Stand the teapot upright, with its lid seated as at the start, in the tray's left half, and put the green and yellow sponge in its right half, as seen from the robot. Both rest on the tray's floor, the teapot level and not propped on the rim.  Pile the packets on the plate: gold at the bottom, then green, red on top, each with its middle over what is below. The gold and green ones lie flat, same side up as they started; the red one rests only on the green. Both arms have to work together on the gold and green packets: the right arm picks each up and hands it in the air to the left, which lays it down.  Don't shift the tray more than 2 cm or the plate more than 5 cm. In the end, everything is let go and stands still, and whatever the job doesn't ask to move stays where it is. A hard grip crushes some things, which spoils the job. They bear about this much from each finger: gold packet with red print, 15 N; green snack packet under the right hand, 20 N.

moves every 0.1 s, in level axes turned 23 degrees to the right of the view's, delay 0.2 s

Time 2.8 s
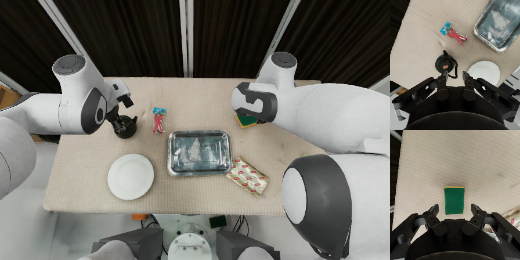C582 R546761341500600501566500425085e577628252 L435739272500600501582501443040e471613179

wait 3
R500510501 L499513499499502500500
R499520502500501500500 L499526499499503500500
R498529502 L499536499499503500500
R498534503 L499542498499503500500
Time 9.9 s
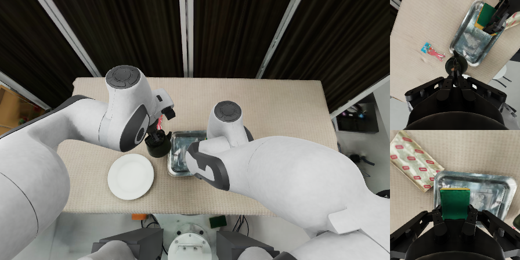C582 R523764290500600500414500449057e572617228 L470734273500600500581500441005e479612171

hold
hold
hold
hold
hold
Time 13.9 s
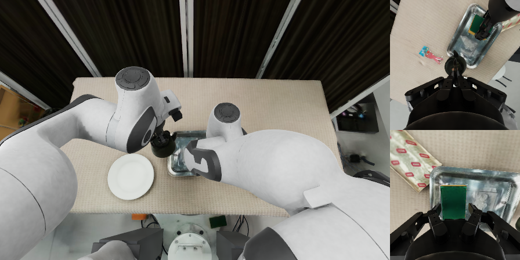C582 R522770291499600499413499450072e567620232 L475734274500600500580500440005e480612172

R571496521501504498500 L537513510
R571509522500504497500 L523522508
R549522515500503497462 L509527506
R527531509501502497462 L503529504
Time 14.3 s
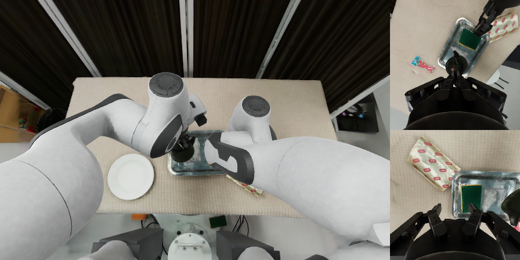C582 R539760299498600499411498455072e579616227 L494735278501600500579499439005e481612176

R509528504501501498465 L504524501
R500524502501500498480 L506518498
R498517502501499498495 L508513495
R499511503 L510510493
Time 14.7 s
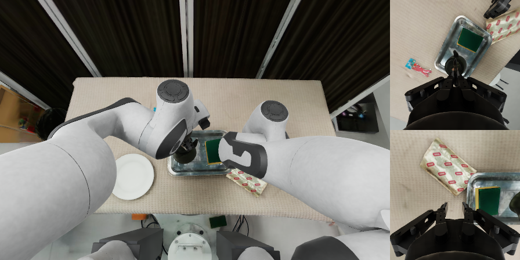C582 R549764301498600499409498458039e580616230 L495743279501600499580498440005e480614183

R499508504 L508507493
R499507504 L505504494
R500507504 L502503496502499502535
R500507503 L500503496501499502535
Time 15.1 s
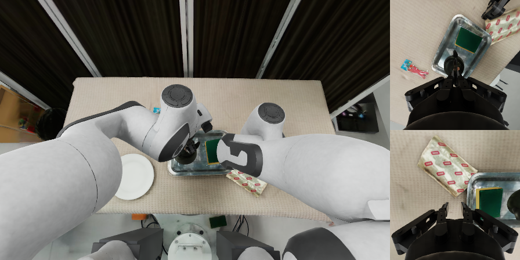C582 R549766301499600499409499458034e578617231 L498746278502600499580498440005e480614185

R499505503 L500503496501498502534
R499502503 L500503495501498501522
R499500503 L500503495501498501510
R500498502 L500503495
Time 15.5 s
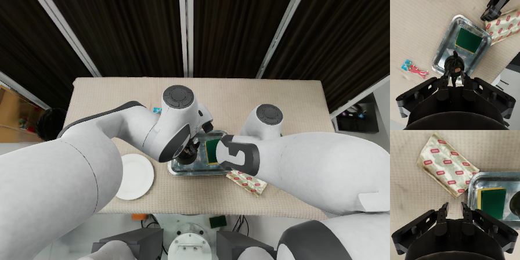C582 R549768301500600500410500457034e577618233 L498746278501600499580499440030e480614185

R501498501 L499502496
R501498499 L499500497
R501499499 L499498499
R500499498 L499497500
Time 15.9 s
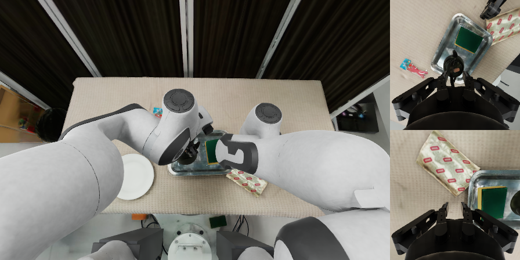C582 R549768302500600500410500457034e576618233 L498747277500600500581500441040e480614185

R500499498 L499497500
R500499498 L499497500
R500499498 L499484500
R501499498 L499470499
R501499498 L499461498
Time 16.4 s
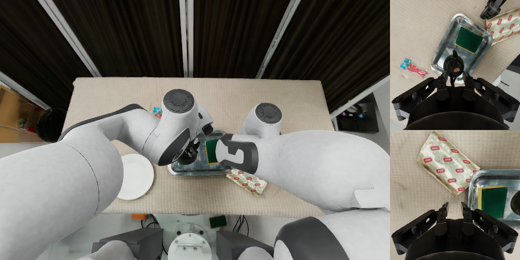C582 R549768302500600501410501457034e576618233 L498747277500600500581500441040e480614184

R501499498 L500457498
R500499498 L503467499
R500499498 L505481499498501497500
L506493498498501496500
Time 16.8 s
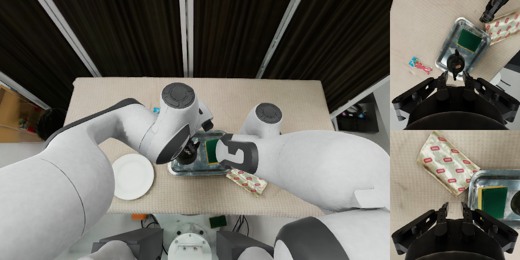C582 R549768302500600500410500457034e576618233 L497737277497600502581503442040e482613178

L507500498497501496500
L507503499497502496500
L507503499497502496500
L506502500497501496500
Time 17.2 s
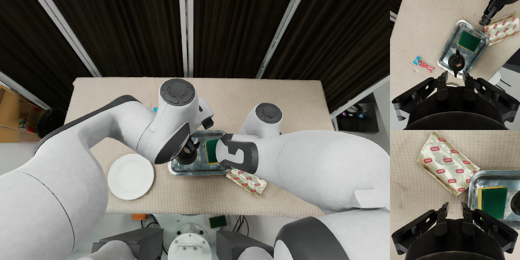C582 R549768302500600500410500457034e576618233 L497733277497600502581504442040e483612174

L504502501498501497500
L503501503
L501501504
L501502504
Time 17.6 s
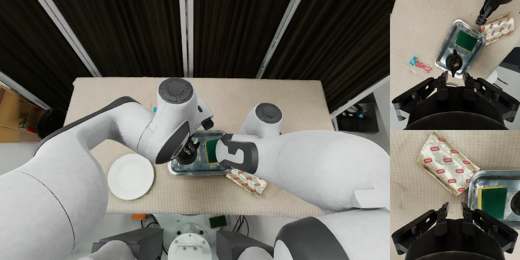C582 R549768302500600500410500457034e576618233 L498734276500600500581501441040e483612174

L500502503
hold
hold
hold
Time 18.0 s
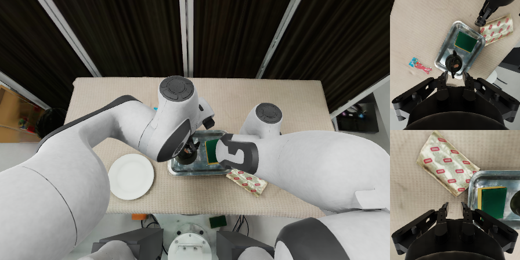C582 R549768302500600500410500457034e576618233 L499734277500600500580500440040e482612175

hold
hold
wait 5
R499505499 L499495499499497494510
R498510496 L498492499498494487510
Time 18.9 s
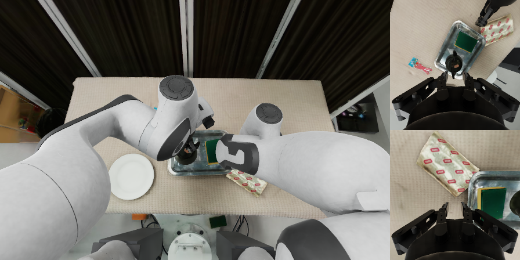C582 R549768301500600500410500457034e576618233 L498734277501600500580499441040e482612176

R498513497 L495487500496490478508
R498517498 L492483500495488474500
R499518502 L490480500494487471500
R500519504 L490479501494486470500
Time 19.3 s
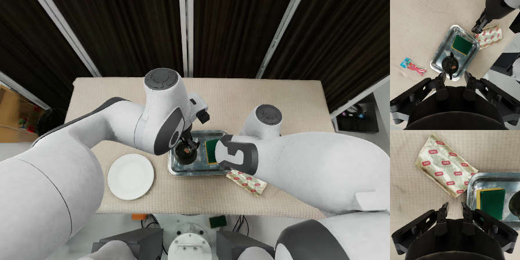C582 R549769300500600499409499458034e576618233 L499733277516599497583484446050e481612176

R501518505 L490481501494486470500
R502517506 L489484502494486469500
R504514502 L489488503493486469500
R505511498 L487492504493486469500
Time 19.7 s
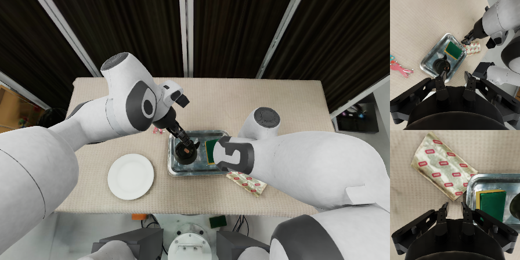C582 R548771299499600499409499458034e575619234 L497727277544590495581458458049e478612176

R509510495 L486496506492486468500
R511508493 L485498507492486468500
R515507493 L483500507492486468500
R518505493 L482501507492486468500
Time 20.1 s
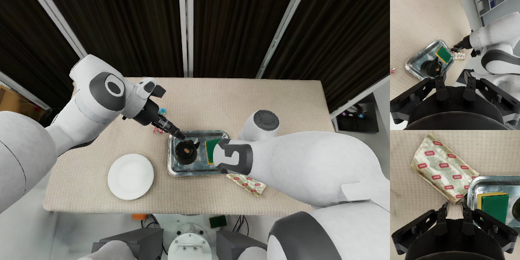C582 R549773297500600499409500458034e574619234 L494721277574567500564428474049e473613180

R520503494 L481501507492486468500
R522501493 L481502507492486467500
R522500493 L481502506492487467500
R523500493 L481502506492487468500
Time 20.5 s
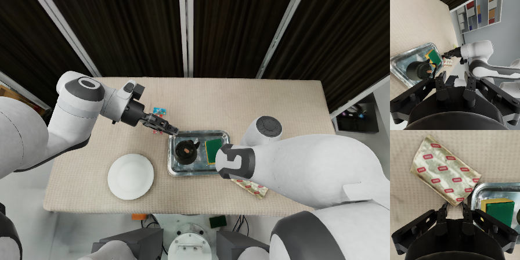C582 R554774295501600499409500458034e575619234 L489719278592539509539409487049e466616189

R523500493 L483503505493489472500
R523500493 L485503505494491477500
R523500493 L491503504495495485500
R522499493 L495502503497497491500
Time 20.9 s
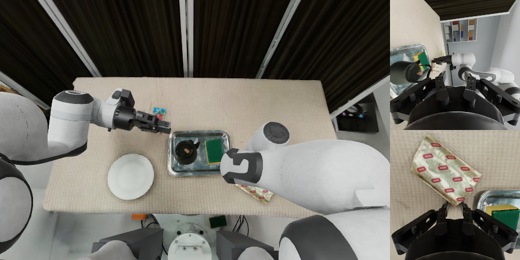C582 R559775292501600499409500457034e577618234 L484718279598510520510401497049e458621197

R516499496 L498501502498499496500
R510498499 L499500502
R501492504501498500500
R494485507501496500500
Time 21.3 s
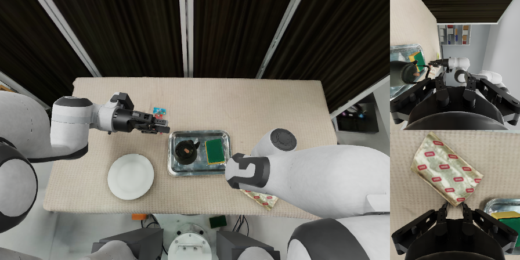C582 R565775289501600498409500458034e579617233 L483719279597501523502400499049e455624200

R492479506500486498500
R491473505498478497500
R486477499497470496500
R483482493496465495500
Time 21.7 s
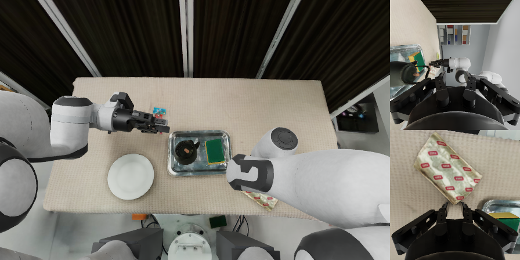C582 R564772289501600498413500450034e582616230 L482719280597501523501400499049e455624200

R479491487496461494500
R477498483496460493500
R479502485497465494500
R482503488497470494500
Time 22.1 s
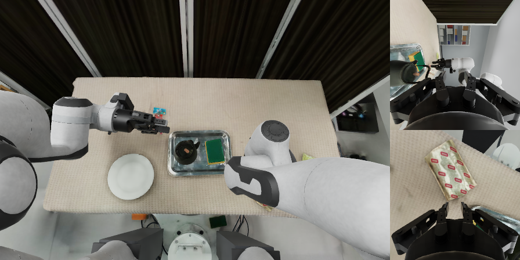C582 R559767285506600495434500424034e585614225 L482719279597500523500400500049e454624201

R490502496499480496500
R497501502500488497500
R501501507501493497500
R502501508501496497500
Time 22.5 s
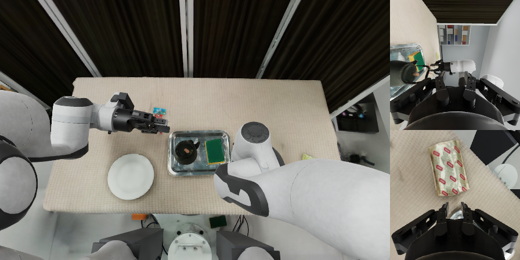C582 R553768279510599493457499410034e583614224 L482719280597500523500400500049e454624201

R502501508501497497500
R502501508501497498500
R502501508
R502502506
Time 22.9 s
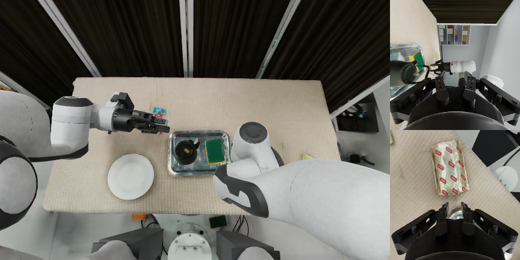C582 R553767279511599494460499408034e583614224 L482719280597500523500400500049e454624201

R502502505
R501503503
R500503501
R500503500
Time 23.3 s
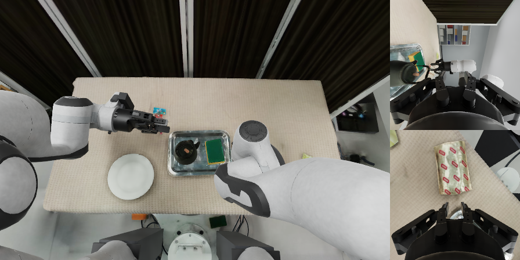C582 R553767281512599495461500408034e583614224 L482719280597500523500400500049e454624201

R499502499
R499501500
hold
hold
